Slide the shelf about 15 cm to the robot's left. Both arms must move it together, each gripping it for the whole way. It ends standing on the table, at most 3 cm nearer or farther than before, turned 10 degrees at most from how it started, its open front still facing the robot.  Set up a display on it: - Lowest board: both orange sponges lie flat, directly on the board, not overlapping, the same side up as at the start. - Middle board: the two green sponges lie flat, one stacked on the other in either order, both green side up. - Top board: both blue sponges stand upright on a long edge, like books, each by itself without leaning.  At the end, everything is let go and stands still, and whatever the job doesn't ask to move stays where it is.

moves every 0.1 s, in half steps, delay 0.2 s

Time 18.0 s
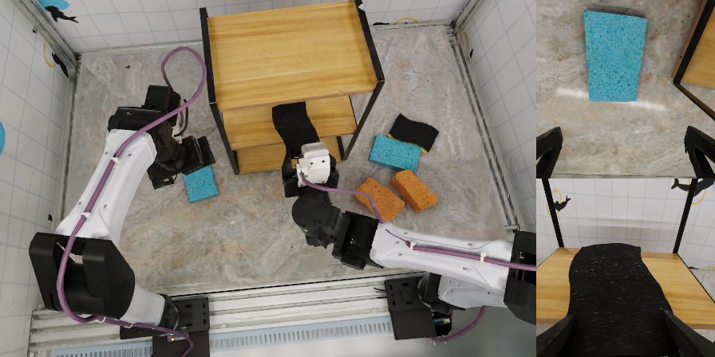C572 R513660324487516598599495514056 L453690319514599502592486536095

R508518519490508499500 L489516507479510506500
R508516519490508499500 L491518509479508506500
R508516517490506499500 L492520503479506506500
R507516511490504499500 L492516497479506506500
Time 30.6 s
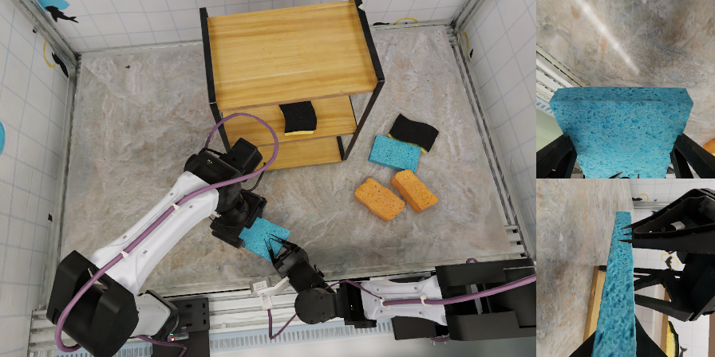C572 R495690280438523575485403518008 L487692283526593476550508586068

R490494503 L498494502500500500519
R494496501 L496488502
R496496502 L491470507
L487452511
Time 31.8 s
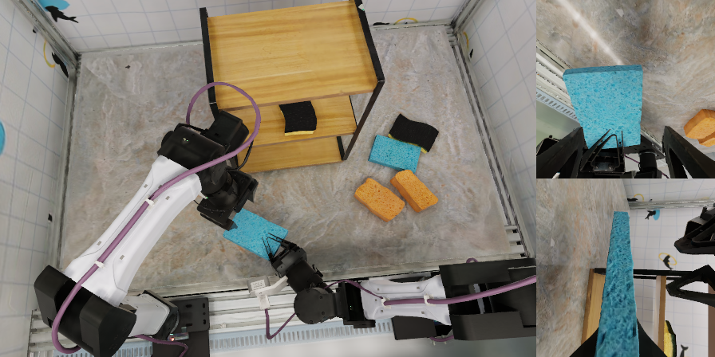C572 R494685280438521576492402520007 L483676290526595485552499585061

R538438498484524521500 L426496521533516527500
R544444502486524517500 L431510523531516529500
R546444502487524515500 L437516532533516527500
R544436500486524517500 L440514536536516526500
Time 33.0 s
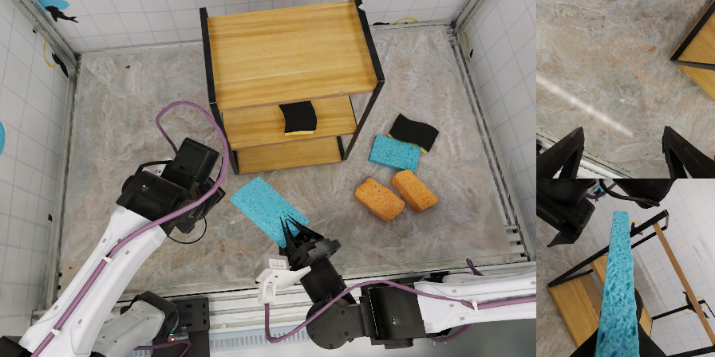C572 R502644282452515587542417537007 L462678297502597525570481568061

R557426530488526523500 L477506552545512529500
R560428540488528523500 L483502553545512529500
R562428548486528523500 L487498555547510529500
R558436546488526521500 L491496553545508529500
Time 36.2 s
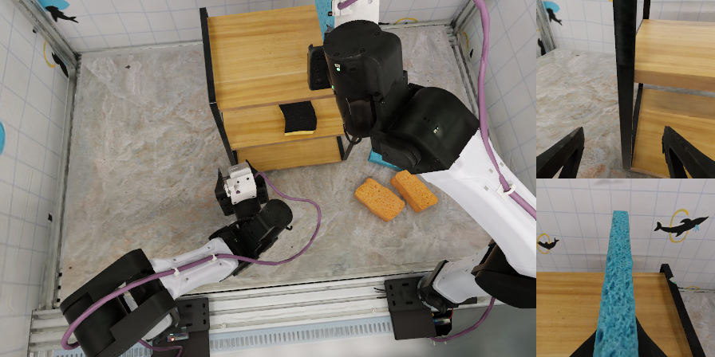C572 R521606346488533594599498513007 L478684319469521593595500532061

R504520496492500497500 L482496494507490507500
R504520496492502497500 L482496494505490507500
R504522496492502497500 L482496494505490507500
R504522496492502497500 L482498494505490507500
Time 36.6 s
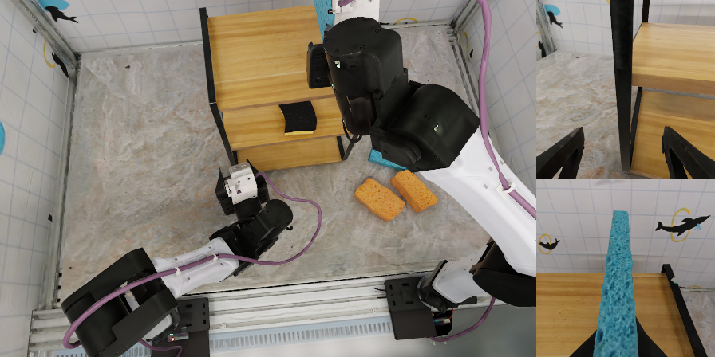C572 R520606346488533594599499513007 L478684319469520593595499532061

R504522496492502495500 L482498494505490507500
R504522496492500495500 L482498494505490507500
R504522496492500495500 L482498494505490507500
R504522496492500495500 L482498494505490507500
R504522496492502495500 L484498494505492507500
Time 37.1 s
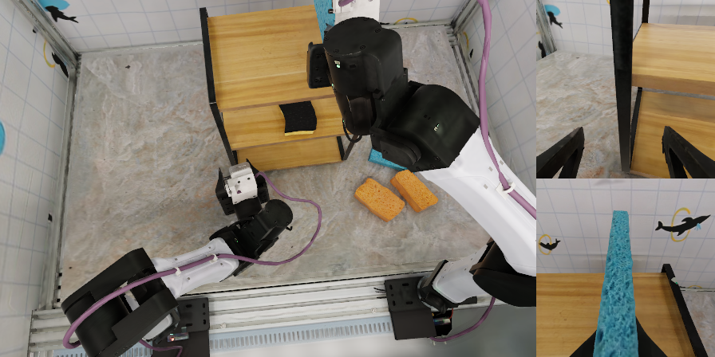C572 R520606346488533593599499513007 L478683319469520593595499532061

R506522497492502495500 L490498495504494504500
R506520497492502495500 L496496498
R504520496492502495500 L498496498
R504518496494502495500
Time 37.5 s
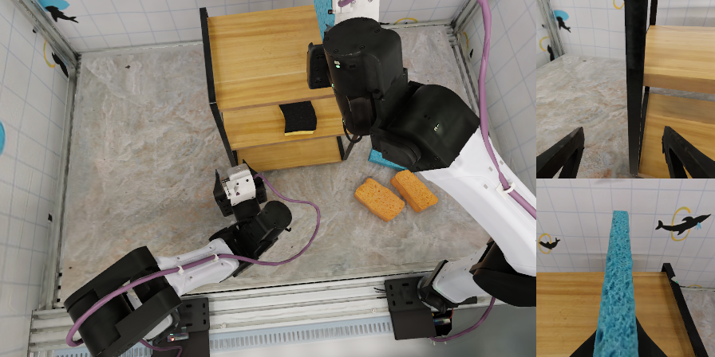C572 R520607346488534593599499513007 L476684319465517592594501535061

R504516498494502497500
R504516498494502497500
R504516498494502497500
R504516498494500497500
R504516498494500497500
R504516498494502497500
R502516496494502497500
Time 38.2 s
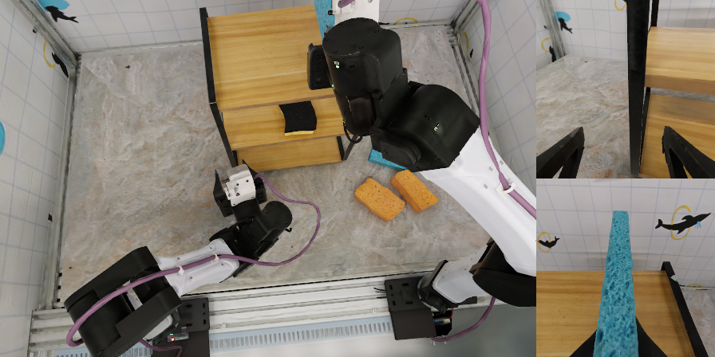C572 R520607346488534593599499513007 L476683318465517592593502536061

R502516496494502497500
R502514496494502495500
R502514496494500495500
R502514496
R502512496
R502512496
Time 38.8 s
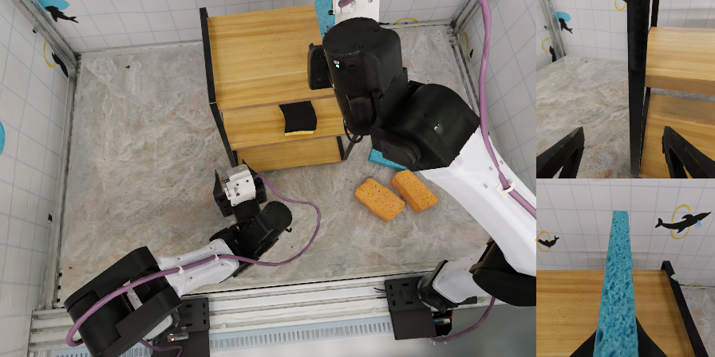C572 R521607346488535593599499513007 L476683318464517592593502536061

R502524498
R502534500494500495500
R502552504494500495500
R501556506
R504544504
R508522501505498509500
R510498497509498511500
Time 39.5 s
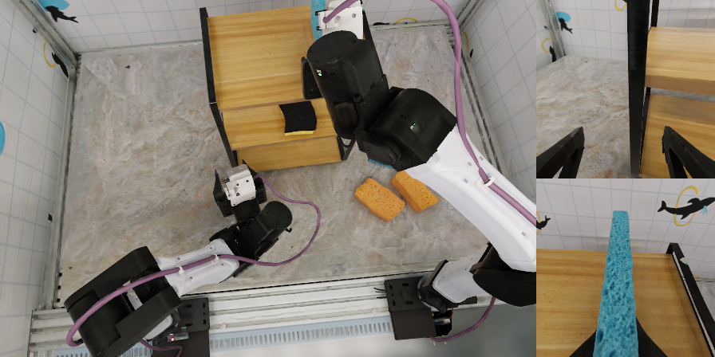C572 R519619348491541591599493513007 L476683318464517592593502536061

R511492493509498511500
R509494493505500507500
R507498493503500506500
R507496493
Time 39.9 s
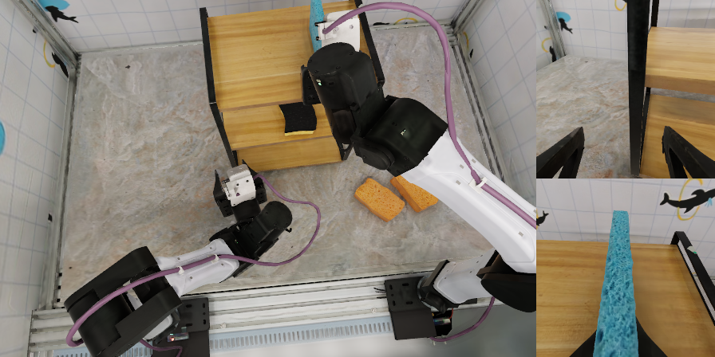C572 R520623348489540591599495514007 L476683318464517592593502536061

R509498493
R509498491502500502540
R511500491502500502540
R511498491502500502536
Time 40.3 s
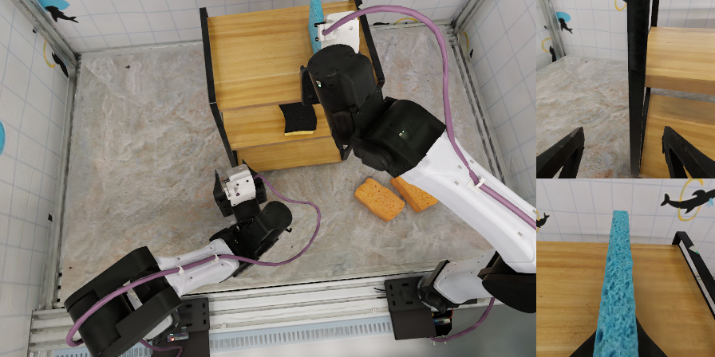C572 R519624349489539591599496514016 L476683318464517592593502536061

R511492491504500504514
R512482481504500504507
R513478471504500504500
R517472451504500504500
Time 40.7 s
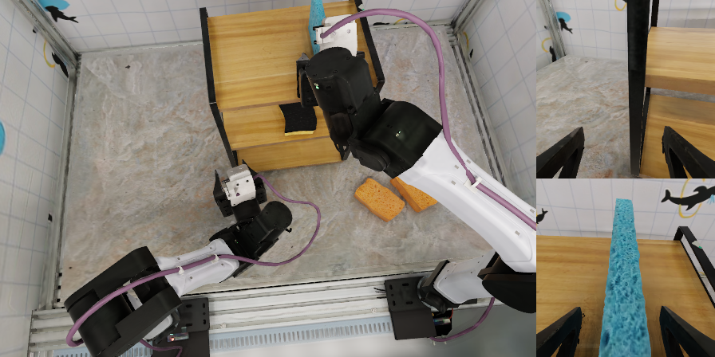C572 R519626349490540591599495514059 L476683318464517592593502536061

R519472433
R522474416
R525480406
R535506413500506496500
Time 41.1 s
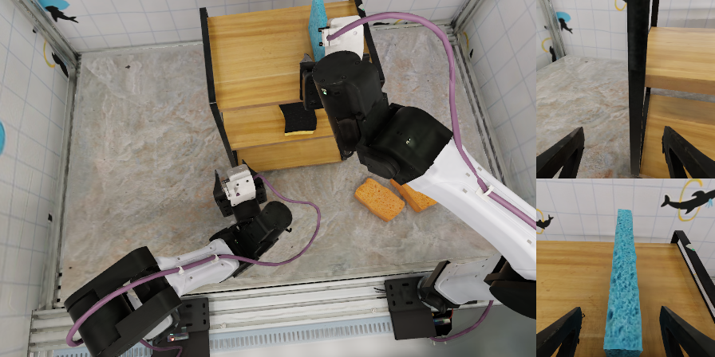C572 R520622345487538592599498515059 L476683318464517592593502536061

R544528422503508494500
R550558439505510494500
R549564451510510499500
R544564466516508506500
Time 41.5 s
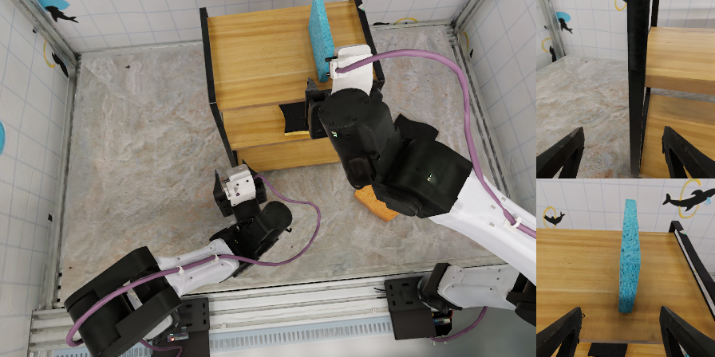C572 R522623332485538591598497517059 L476683318464517592593502536061

R537558475519508510500
R528536485521506512500
R525532490521506512500
R525536492521504512500
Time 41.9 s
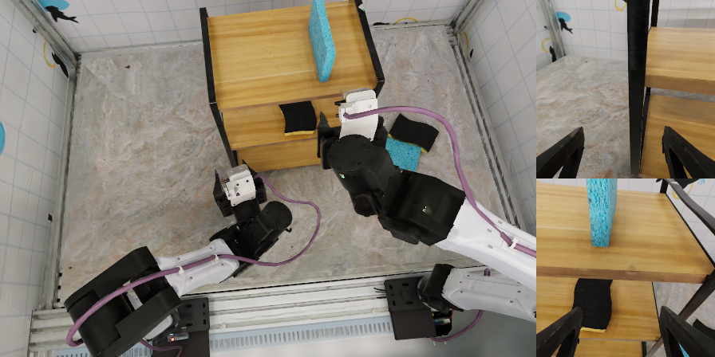C572 R528639327488537592599494516059 L476683318464517592593502536061

R529544493521504510500
R530548497519504508500
R530548501521504508500
R532548501521504510500
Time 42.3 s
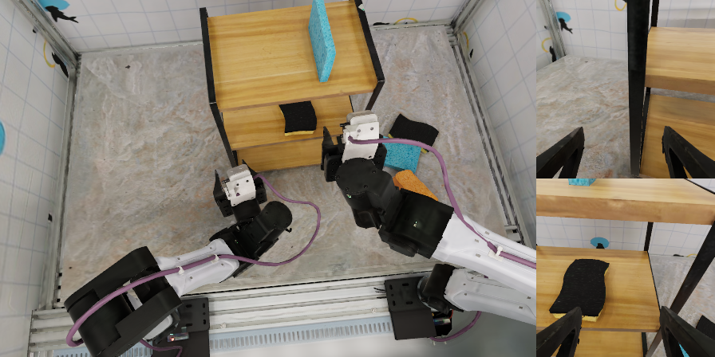C572 R531650326487532594599495516059 L476683318464517592593502536061

R536550503519506510500
R536546505519506510500
R531540507517504512500
R531546507515502510500
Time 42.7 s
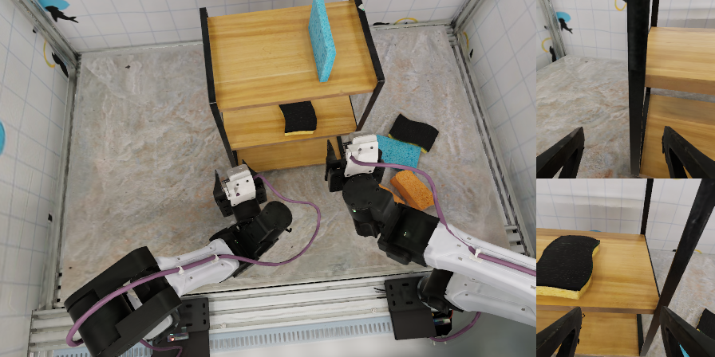C572 R535664325487528595599494515059 L476683318464517592593502536061

R526548505513502507500
R520548502512498505500
R512532501510498505500
R510520501509498507500
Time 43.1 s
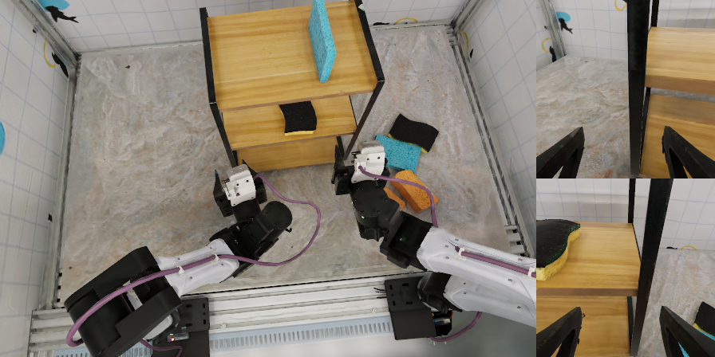C572 R541673326489523597599496512059 L476683318464517592593502536061

R508516501509496507500
R510520497506496505500
R510520497
R506516497
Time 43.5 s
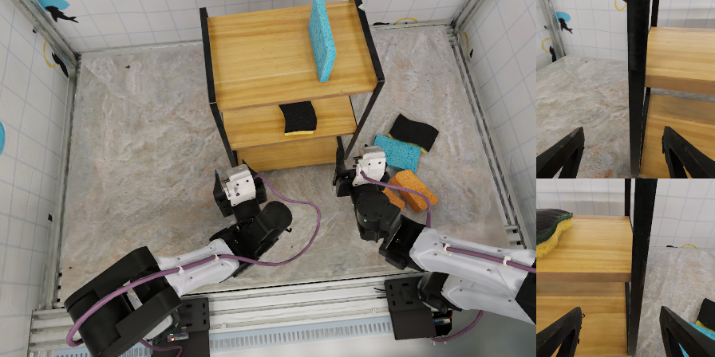C572 R543678327489520597599497512059 L476683318464517592593502536061

R508518497
R511524495
R511522495502498498500
R507516495
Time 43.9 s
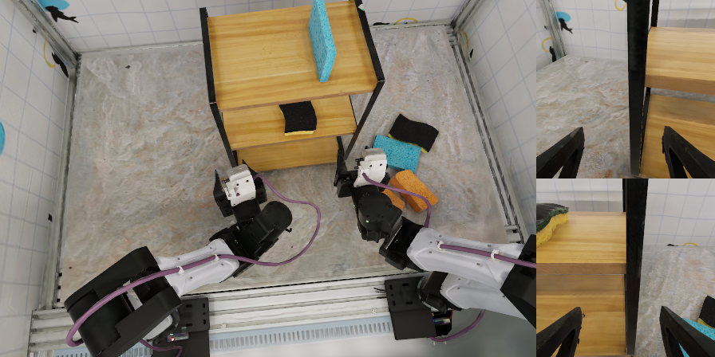C572 R543680327488519597599499512059 L476683318464517592593502536061

R507510495
R507504495
R507506493
R507510493
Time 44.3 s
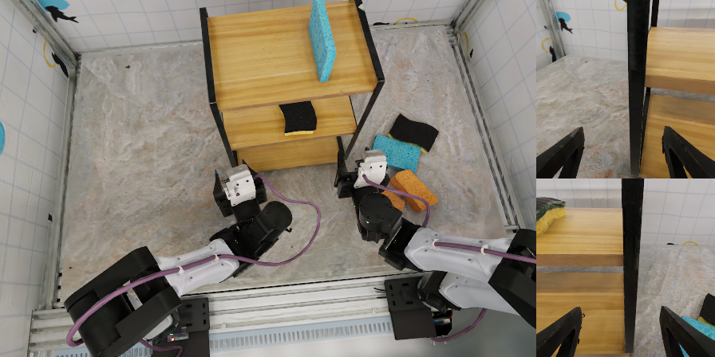C572 R544682328488518598599499512059 L476683318464517592593502536061

R507510493
R507510493
R507512493
R507512493
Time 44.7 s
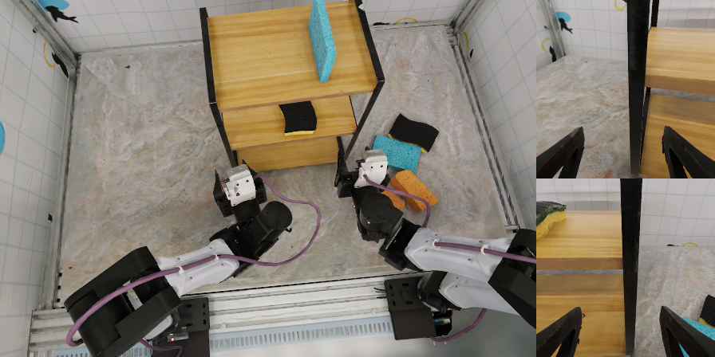C572 R544681328488518598599500512059 L476683318464517592593502536061

R507512493
R507512493
R507512493
R505510494
R503506494
R503506494
R503506494
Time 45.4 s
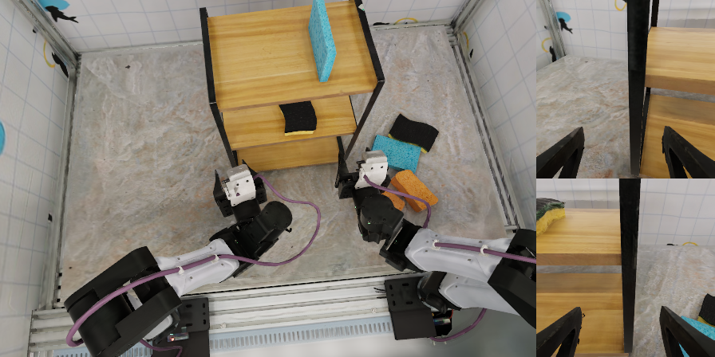C572 R544682327488518598599499513059 L476683318464517592593502536061

R502506496
R503506494
R502506496
R502504496
R502504496
R502504496
R502504496
R500502496
R500502498
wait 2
R501502510 L501504512
R502504520 L504506524
R503504530502498500500 L505510535
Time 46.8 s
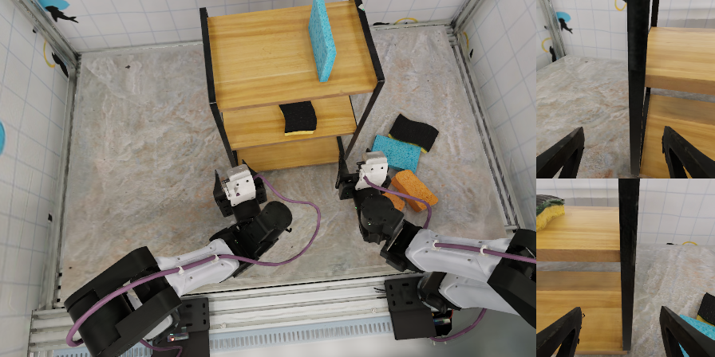C572 R545683327488518598599498513059 L476683318465517592593502536061

R499500534 L506516543500500502500
R490490541504496502500 L505514549
R483482547506494505500 L503508551
R480474544507494507481 L502504546500504498479
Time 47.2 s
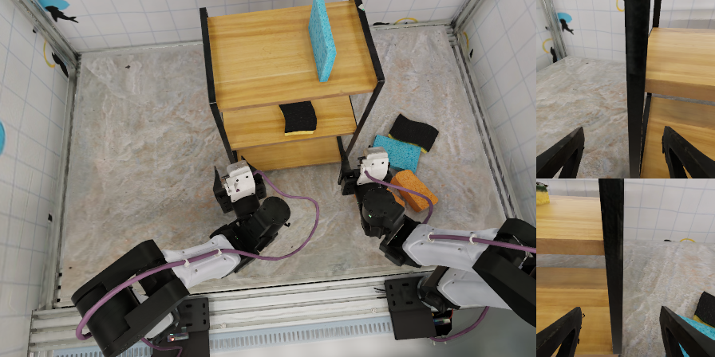C572 R547686331489521597599496512059 L475684321463516591593502537061

R480476536507496507481 L502504540498504498479
R482478522506496505460 L507506531498506500460
R482480516506496505460 L510508523498506500460
R487480515506498505474 L510510519498506502474
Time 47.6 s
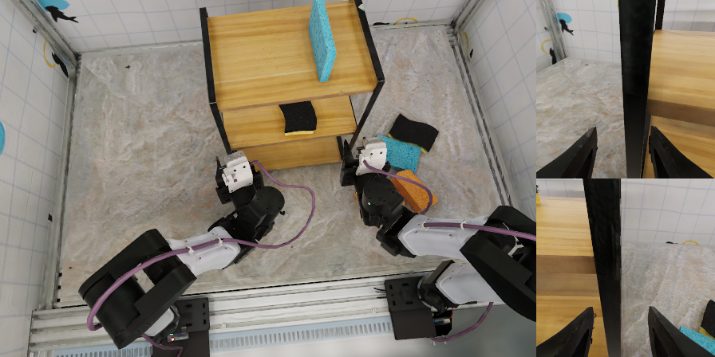C572 R546686336488520597599496513034 L473684326462516591592501538034

R494482516506502505489 L499510514498500504489
R488482515506502503489 L493510513498500504488
R485482513504502502489 L487510511498500504488
R473480511 L477510510
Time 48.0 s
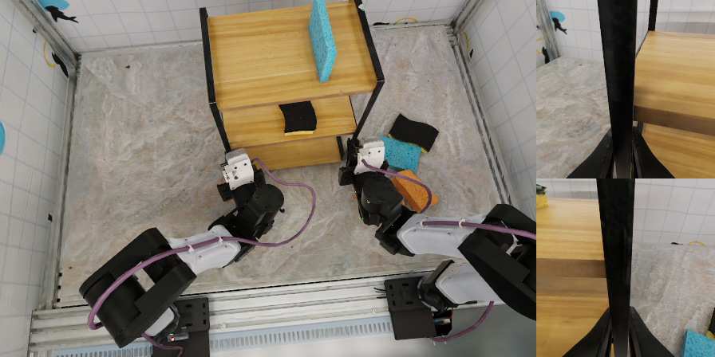C572 R545686336486520597599497515012 L475684327465516592593499536013

R463482508 L467510507
R453482507 L451510503
R441482502 L442510498497498506490
R436482502 L434512494497498506490
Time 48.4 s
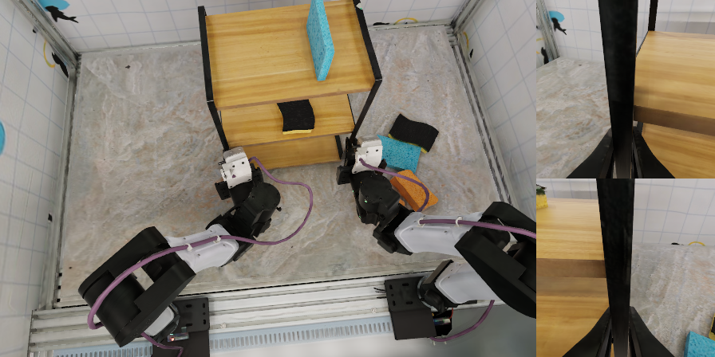C572 R543686337486520597599497515012 L473684328466516592594499535013

R434482500 L433512491497498506490
R434482498 L433510489495498506490
R434482498 L433510489495496506490
R434482498 L435512490495496506490
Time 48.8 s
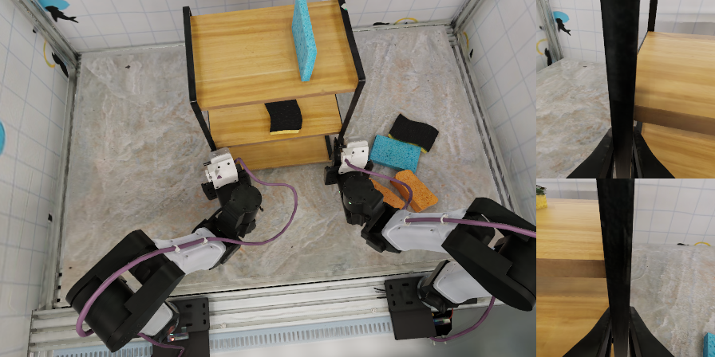C572 R536686336487520597599497514012 L466684328466516593594498535013

R436482496 L435512492495498506490
R434482496 L435510490495498506490
R434482494 L435510490495498506490
R434482494 L433510489495496508490
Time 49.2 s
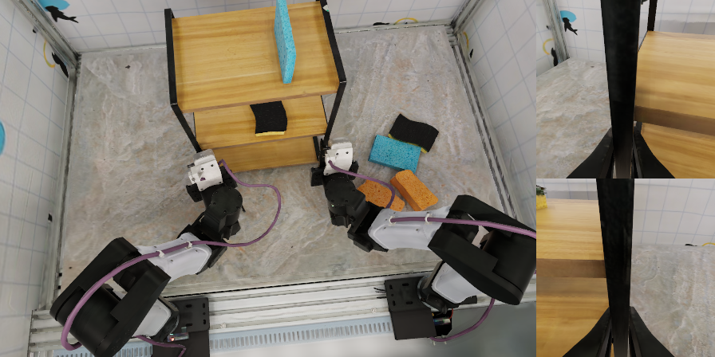C572 R528686336487520597599497514012 L458684327466516593594498535013

R434482494 L435510490497498508490
R434482494 L435510488497498506490
R435482492 L435510488497496506490
R435482492 L435510486495496506490
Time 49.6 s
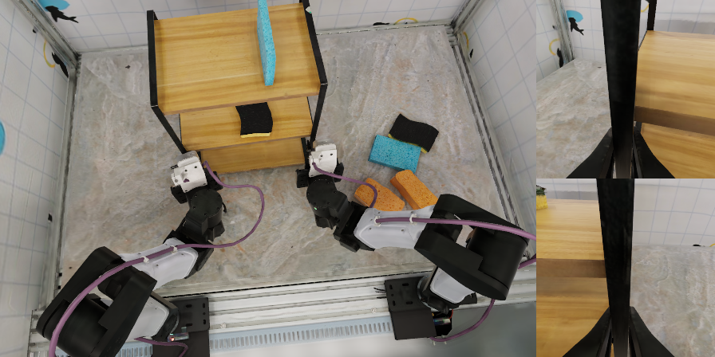C572 R520686335487519597599497514012 L450684326466517593594498534013

R435482492 L435510488495496506490
R438482492 L439512486495496506490
R445482491 L445510487495498506490
R455484492 L455510488495498506490
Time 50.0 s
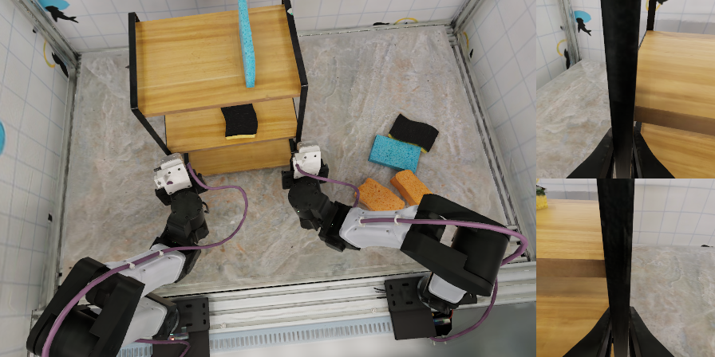C572 R512686334486519597599497515012 L442684325466517593594498535013

R461482492 L461512488495498506490
R473484493504502500540 L473512491497496506540
R478484494504502500540 L479510490497496506540
R483486492504502500537 L485510488497498506537
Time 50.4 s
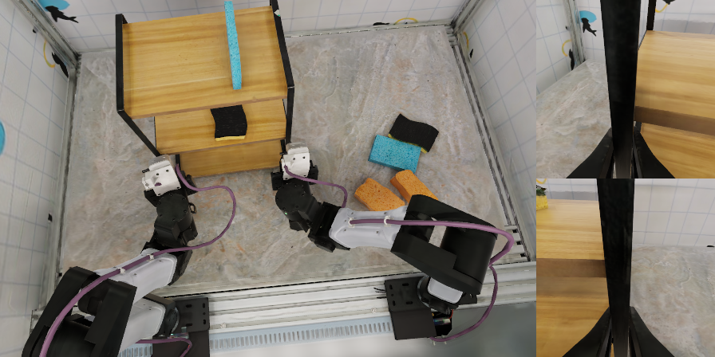C572 R507686334486519597599497515017 L437684324466517593594498535017

R489490491502502500510 L491504491500498504510
R492492481502504500505 L496502483500500502505
R495492471 L501500474
R501492452 L508500457
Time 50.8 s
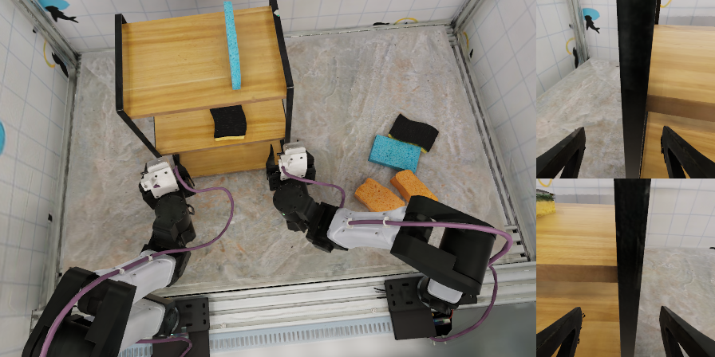C572 R506685333485518597599498516059 L436685323465518592593501536059

R508492438 L518508443
R524496436496504498520 L528514444494500503537
R534492441490502495520 L529520451492498503537
R545492452483500490511 L534526461490498503519
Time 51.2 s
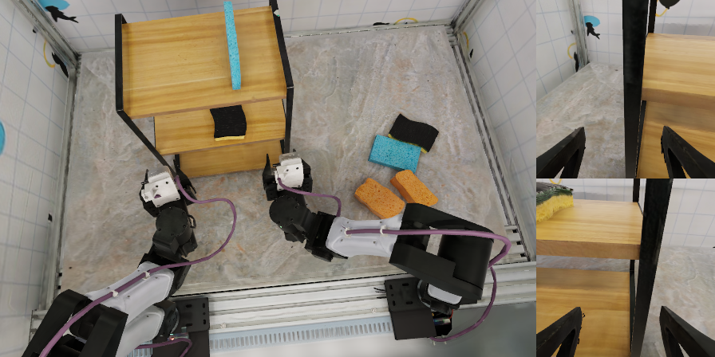C572 R503686326483519597598496518064 L439682318466514593594499534068

R550502457475498484500 L538530463487498505500
R554518459466494477500 L543532470489500505500
R554534459459488470500 L549526475491502505500
R560544462453484465500 L554520483496504504500
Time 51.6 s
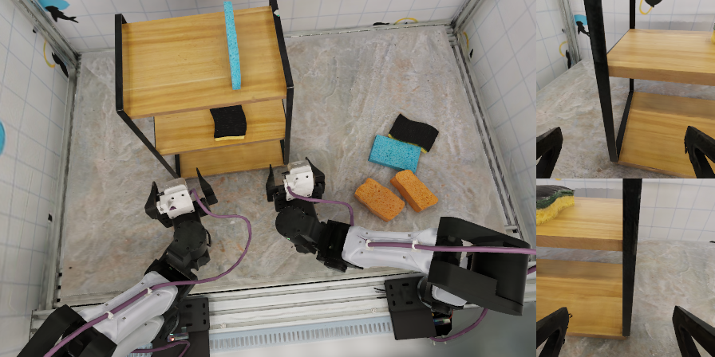C572 R508683320481525595598496520079 L447683312470516594595501530095

R568548464449482463500 L561518490496506504500
R577550469445484463500 L571514497498506504500
R581550470445484463500 L576510499500508502500
R582546468443484462500 L580512500500510502500
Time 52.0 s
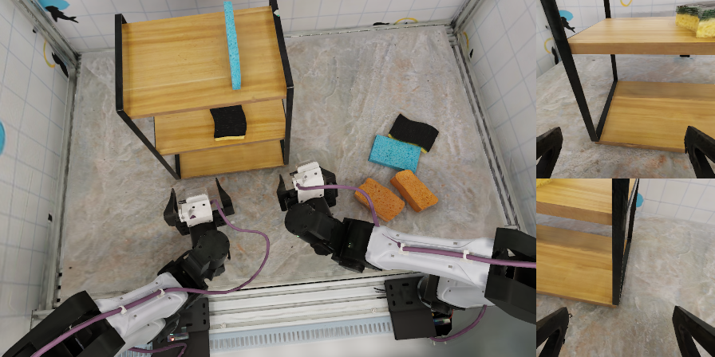C572 R514685316477544587595490530079 L458686308476517596597504523095

R578538467443482464500 L580512500500510500500
R575528469445482465500 L584510504502512498500
R573518471447480467500 L588510507502512498500
R553510471460482474500 L558506506502508496500
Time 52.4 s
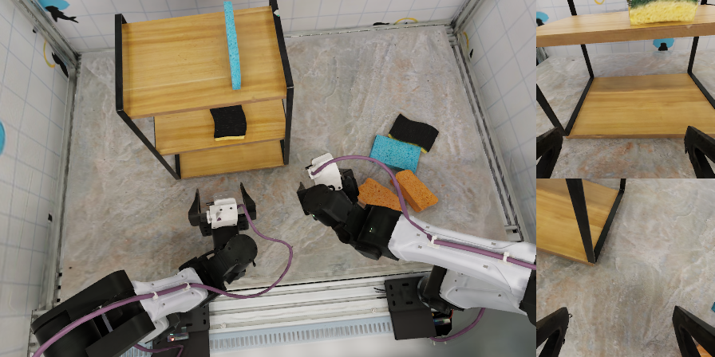C572 R526691315481568571591486539079 L472688308484518597599508515095

R555510469460482476500 L562504506502508496500
R559508468456480474500 L570506507502510496500
R549500475466486481500 L560508506502508496500
R553498475464484478500 L566510504502510496500
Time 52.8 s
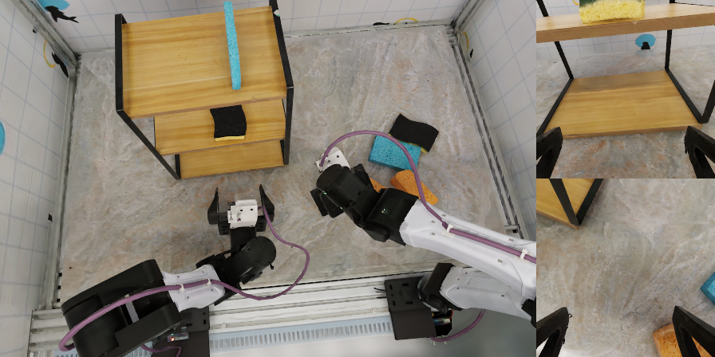C572 R534695313485583554586484548079 L482690308490518598599509508095

R557506467458482476500 L570512505502512498500
R571508471451482471500 L588514507502516500500
R575514469445480468500 L592514507502516500500
R576520463441476466500 L590516509502518500500
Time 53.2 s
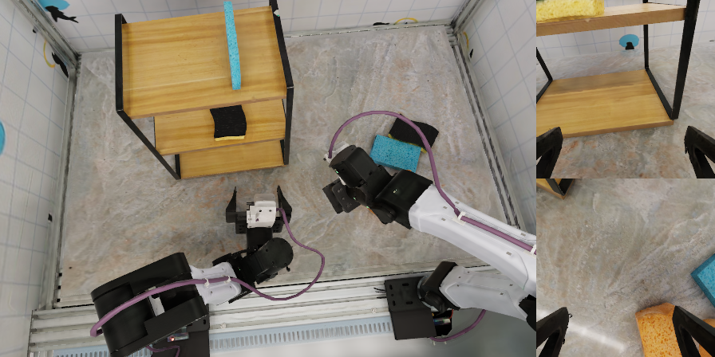C572 R541695314489591541583486554079 L493691308496518598600509502095

R571518457443476468500 L584518508500518502500
R555510455452480475500 L564516504500516502500
R549506455456482478500 L558514504500516502500
R544502456458484480500 L554516503500514502500
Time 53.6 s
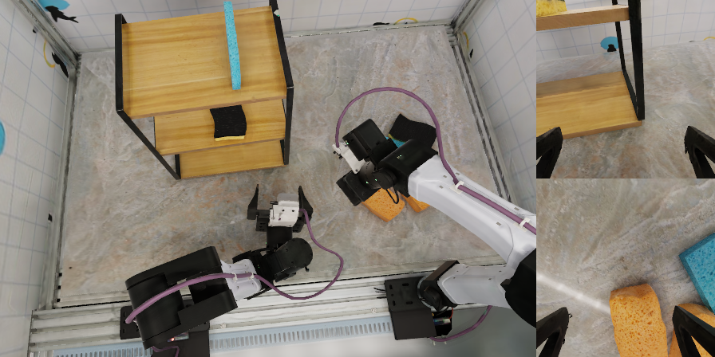C572 R550698315498598521577488562079 L504693309502517599600509497095

R544500462460486480500 L554518503500514502500
R540498462464490482500 L546518502498514502500
R536496461465490485500 L540516502498512502500
R534494461467492485500 L538516502498512502500
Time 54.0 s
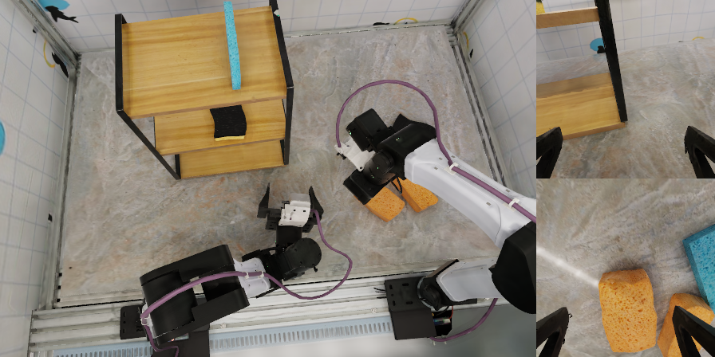C572 R554699314504600507573492568079 L510694310506516599599510493095

R532494463469494485500 L538518502500512504500
R532494461469494485500 L538520502498512504500
R532494461469494485500 L536520502500512504500
R532492463469494487500 L534516501500510502500
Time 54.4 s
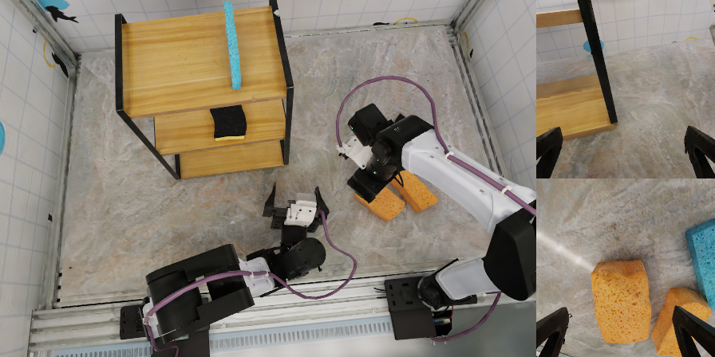C572 R557700313508600500570495571079 L514694310508516598599510490095

R526490462473496487500 L528516501498510502500
R522488464477498490500 L522514500498508502500
R518486462481500492500 L520514502498508502500
R518486464481500492500 L518514502498508502500
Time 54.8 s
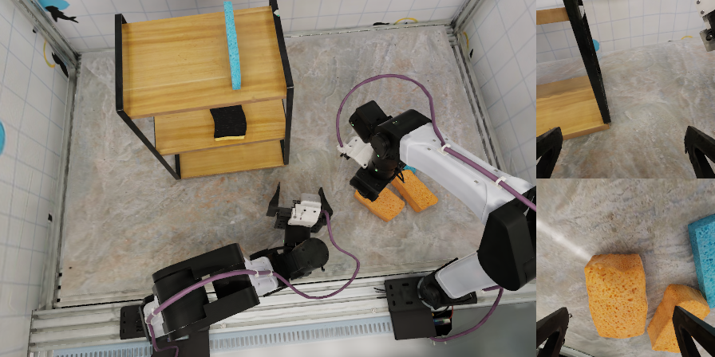C572 R559701313510599495568497573079 L516695310510516598599510488095

R518488464481500492500 L518514502498508502500
R518488464481500492500 L518514502498506502500
R517488466481500492500 L516514502498506502500
R517488466481500492500 L516514502498506502500
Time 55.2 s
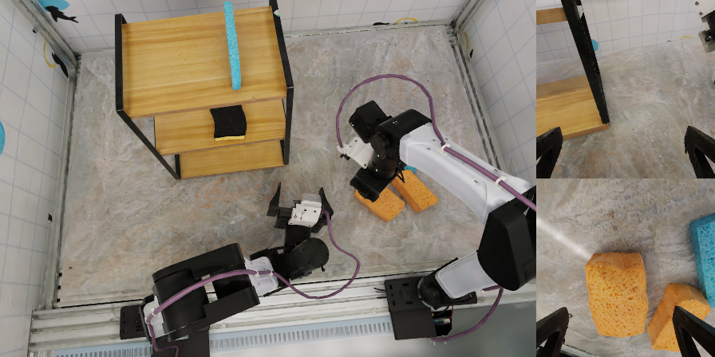C572 R559701313511599495568497573079 L516694310510516598599510488095

R517488466481500492500 L516514502498506502500
R516488463483502492500 L516514502498506502500
R515488465483502492500 L516514502498506502500
R515488465483502492500 L516514502498506502500
R515488465483502492500 L516514502498506502500
R515488465483502492500 L514514499498506502500
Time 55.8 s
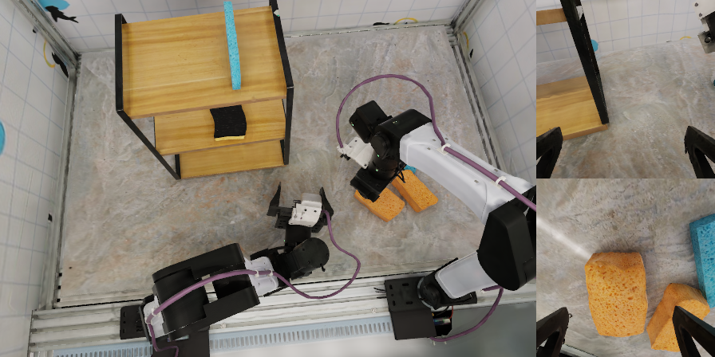C572 R559701313511599494567497574079 L516694310510516598599510488095

R515488465483502492500 L508512499
R515488467483502492500 L504506500
R515490469485502492500 L502504500
R513494473487500493500
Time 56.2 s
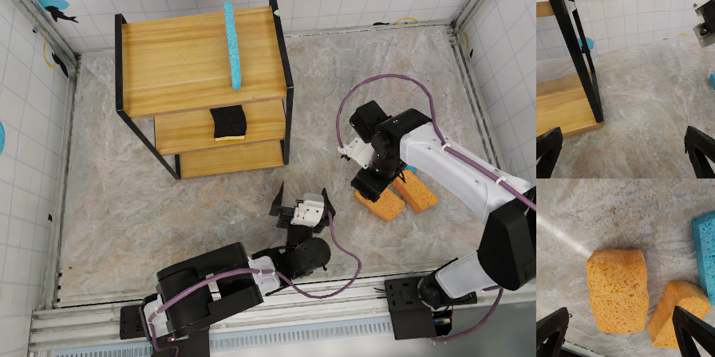C572 R559700312511599493567498574079 L518696310512517598598510486095

R512498475487500493500
R510498477488500495500
R510498479490500495500
R510498479490502495500
